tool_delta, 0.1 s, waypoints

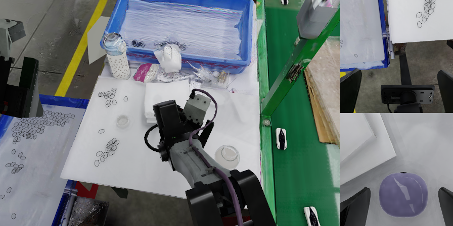R 60 700 333, 36 67 65, 87 0 -49, 78. L -297 409 254, 12 88 45, 97 -1 -23, 87. Camera 728, 0 87 50, 100 0 0

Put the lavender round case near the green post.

R491502504500498499499 L500500500
